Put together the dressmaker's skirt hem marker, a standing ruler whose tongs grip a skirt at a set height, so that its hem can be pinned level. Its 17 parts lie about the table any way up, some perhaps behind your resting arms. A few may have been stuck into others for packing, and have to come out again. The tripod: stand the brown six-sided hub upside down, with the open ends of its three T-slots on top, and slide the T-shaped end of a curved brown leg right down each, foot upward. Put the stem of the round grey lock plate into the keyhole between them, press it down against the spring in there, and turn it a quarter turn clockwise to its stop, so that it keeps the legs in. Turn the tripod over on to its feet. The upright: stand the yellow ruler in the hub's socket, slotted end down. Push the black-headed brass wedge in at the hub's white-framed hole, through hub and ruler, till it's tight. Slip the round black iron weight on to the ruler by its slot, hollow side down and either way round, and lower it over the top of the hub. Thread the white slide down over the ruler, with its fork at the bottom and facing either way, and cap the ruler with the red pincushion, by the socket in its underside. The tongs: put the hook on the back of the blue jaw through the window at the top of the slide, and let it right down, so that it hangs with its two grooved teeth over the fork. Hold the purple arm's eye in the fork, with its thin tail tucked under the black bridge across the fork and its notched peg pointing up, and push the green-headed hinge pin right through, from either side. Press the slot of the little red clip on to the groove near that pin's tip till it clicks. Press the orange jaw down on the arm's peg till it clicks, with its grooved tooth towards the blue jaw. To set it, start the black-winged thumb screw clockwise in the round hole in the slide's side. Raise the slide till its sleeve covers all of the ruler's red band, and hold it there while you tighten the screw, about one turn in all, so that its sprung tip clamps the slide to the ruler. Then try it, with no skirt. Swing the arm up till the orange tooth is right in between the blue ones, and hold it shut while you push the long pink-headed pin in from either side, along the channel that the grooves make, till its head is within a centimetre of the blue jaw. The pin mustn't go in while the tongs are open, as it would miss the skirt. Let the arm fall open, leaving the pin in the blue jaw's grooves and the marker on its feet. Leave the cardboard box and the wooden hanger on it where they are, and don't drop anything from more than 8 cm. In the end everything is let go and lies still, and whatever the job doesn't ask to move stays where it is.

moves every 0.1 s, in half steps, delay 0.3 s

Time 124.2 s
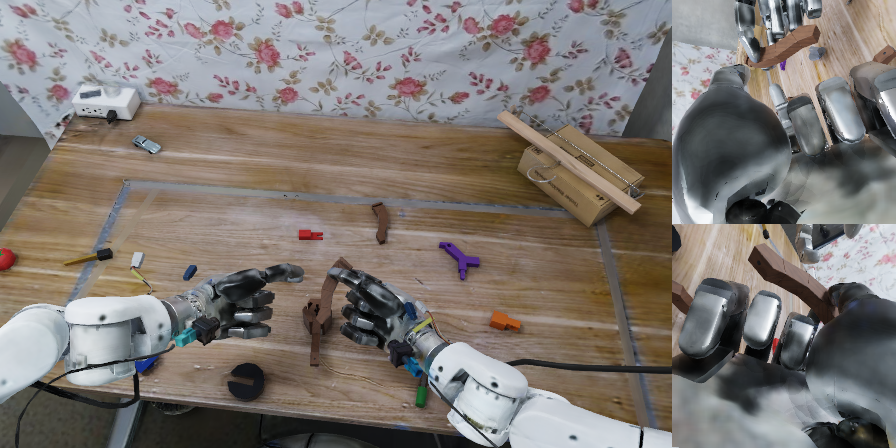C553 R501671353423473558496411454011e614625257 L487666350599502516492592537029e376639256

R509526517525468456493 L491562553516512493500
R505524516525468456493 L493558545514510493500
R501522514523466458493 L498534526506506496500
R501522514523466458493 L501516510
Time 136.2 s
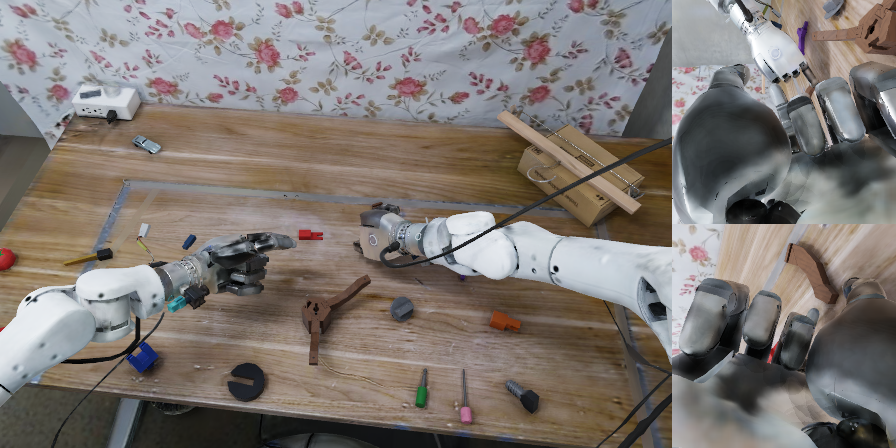C553 R527718398514587548596499474035e589612302 L483677370600492500507581558029e381644262

R496502498
hold
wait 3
R502498528
R499496554
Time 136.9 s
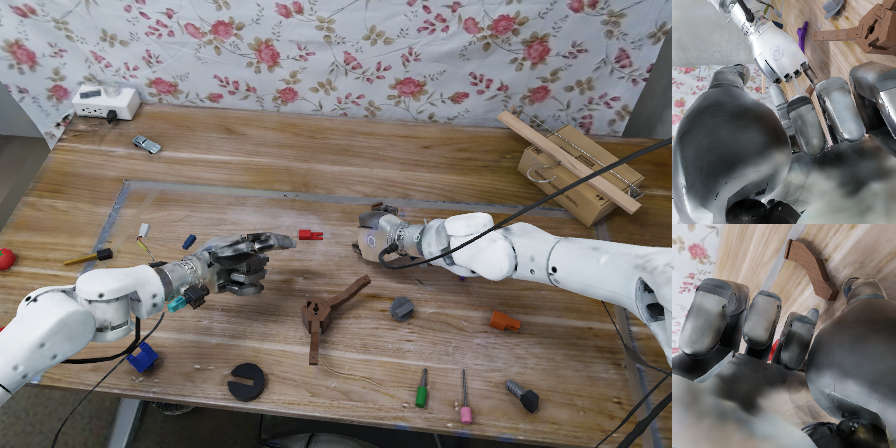C553 R526718398514587548597499474035e587612303 L483677370600492500507581558029e381644262

R502502556502502498500
R503514544
R504526524498502498493
R505530516498502500493
R500522506500500500492
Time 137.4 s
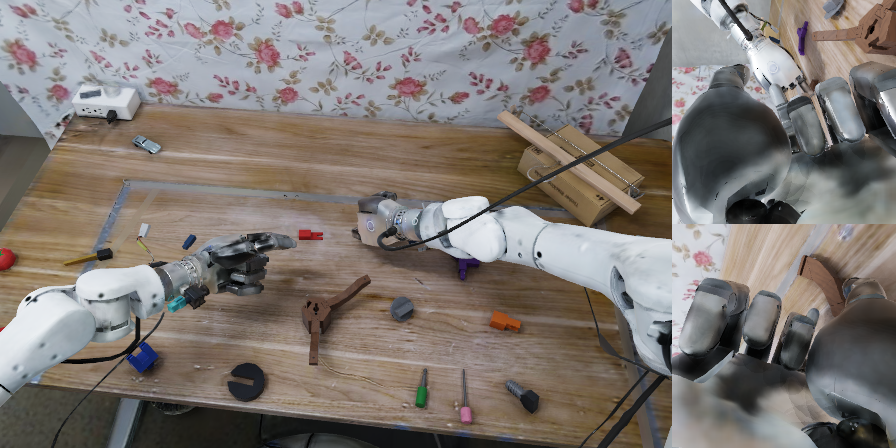C553 R526718407514586549597499474035e582614305 L483677370600492500507581558029e381644262

R500516500500500500494
R498508498500500500475
R500504500500502500478
R500478498498500500490
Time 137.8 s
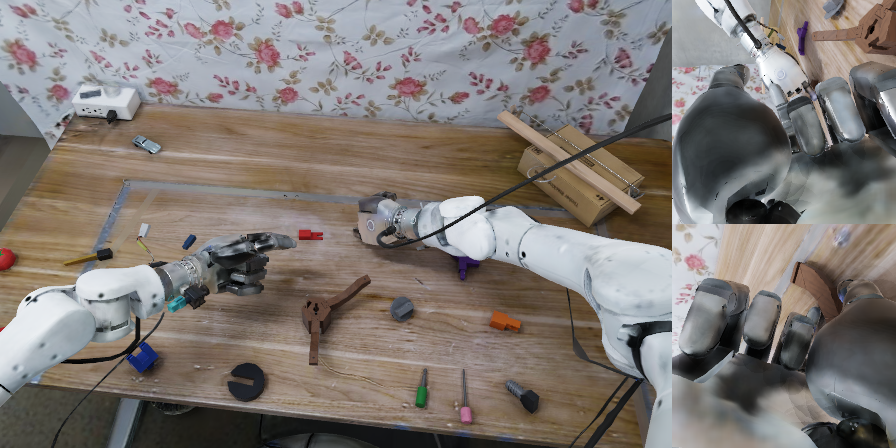C553 R526722410514586548596499473026e577617307 L483677370600492500507581558029e381644262

R500452498498500500490
R502432506502500500490
R504426508
R502454506
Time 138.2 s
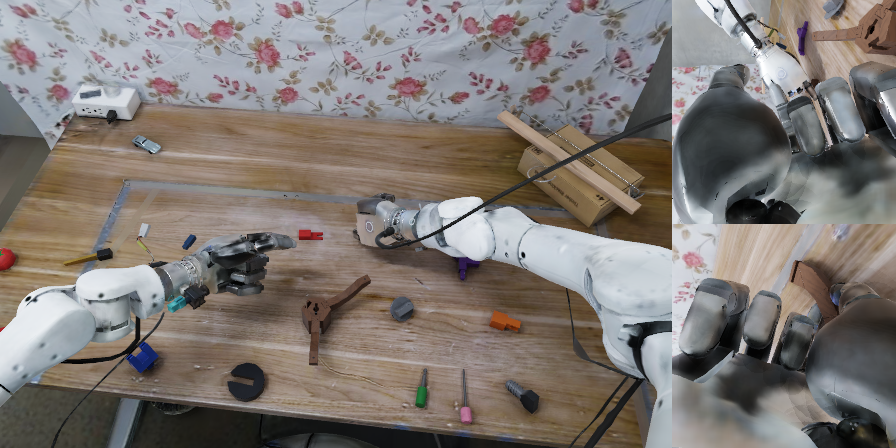C553 R526720409514587547596499474014e579615307 L483677370600492500507581558029e381644262

R502478506
R502496502
hold
R504498500
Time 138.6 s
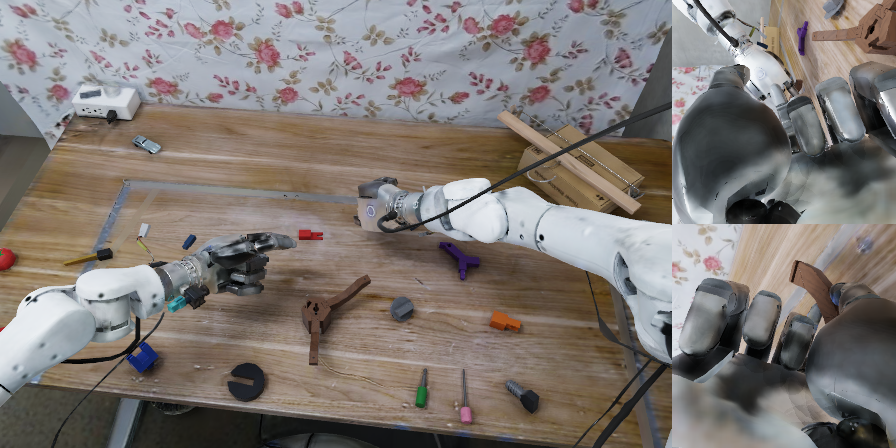C553 R526711410514586548596499474014e583610306 L483677370600492500507581558029e381644262

R504498500
hold
hold
hold
hold
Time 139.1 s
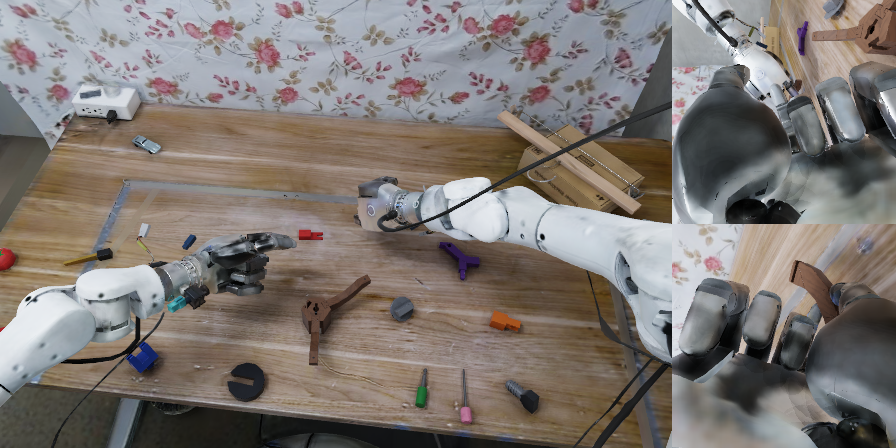C553 R526711410514586548596499474014e585609305 L483677370600492500507581558029e381644263

R489474455510498501490 L513452485507500516500
R476448407520494505490 L528404472514502531500
R464438378523488509490 L540384463522506539505
R462436376523488509490 L538404466525506543505
R462436378525490508490 L540444463522506539500
R460438378527490508490 L540470467522506535500
R458440376527490510490 L529490476511506519500
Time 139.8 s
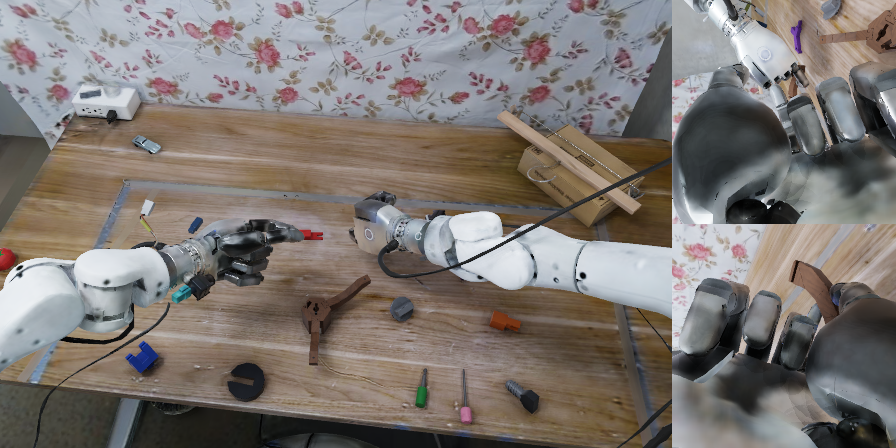C553 R522701393510579561598504478014e599606296 L488664364599515500489576564032e378639266

R460442378529490512490e541524423 L519490489504504504500
R459450386533488512490e530534430 L504496500
R459460392533488512490
R462472412533488510490
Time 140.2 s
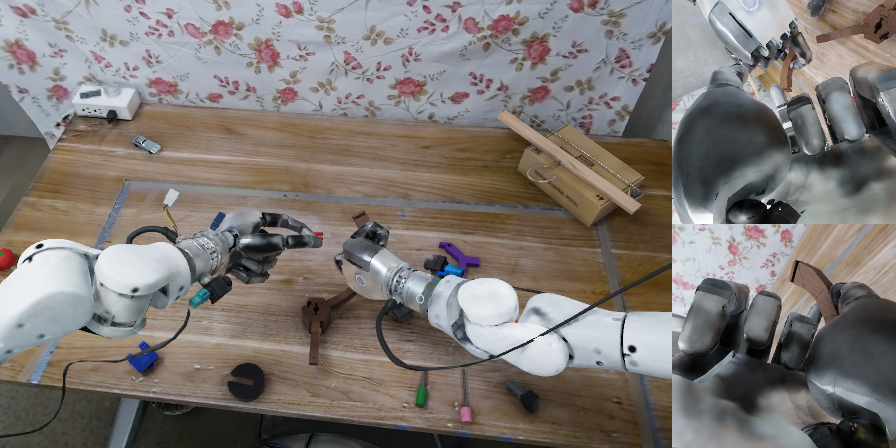C553 R515686371501563578598513488014e610606282 L493659359594533499477565572033e380637273

R466480432531488510490
R469488450531488510490
R469492460531488508490
R483502479514494505490
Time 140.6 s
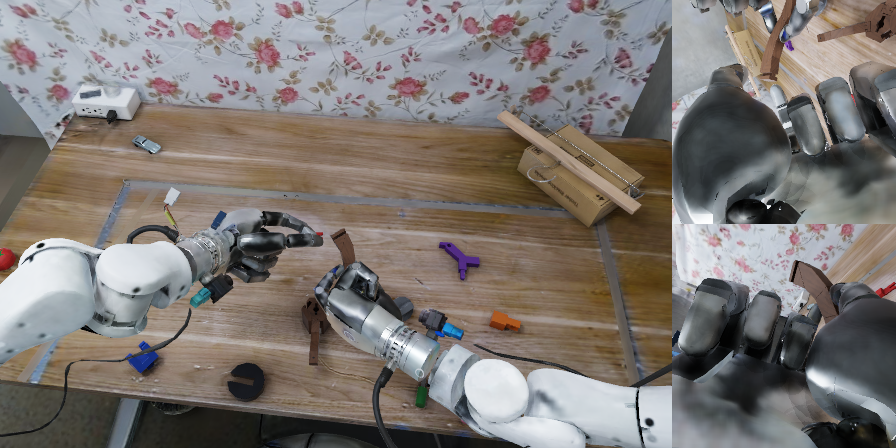C553 R506675354490538592598521502014e613612273 L493659359594534500477565572033e380637274

R494508492
R496502498
R496500498
hold
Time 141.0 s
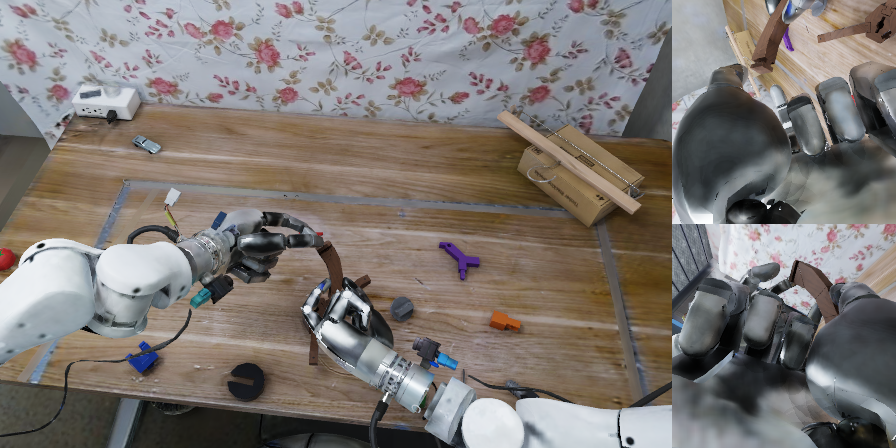C553 R502673347483523596596524512014e611619273 L494659359594534500477565572033e380637274

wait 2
L505518484
L510532471
L510538467496500498500
L513532477
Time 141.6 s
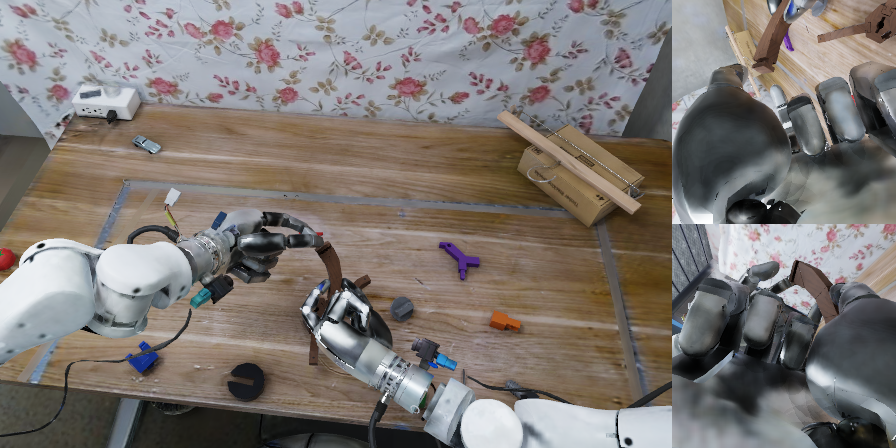C553 R502673347483523596596525512014e611619273 L494659358594534500477564573033e380638273

L513526485
L517520487
L513514491
L512508495500498498493
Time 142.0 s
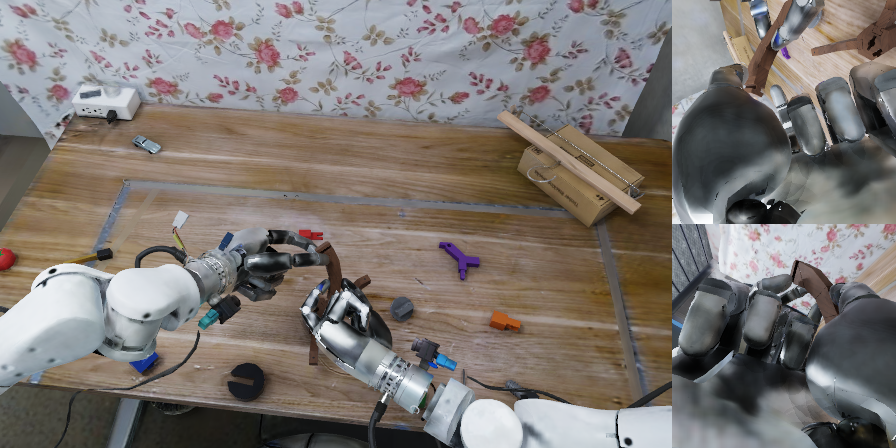C553 R502673347483523596596525512014e611619273 L496664354594533500477565572033e381640270

L514506499500498500493
L516506499
L516504501
L508502507500500500494
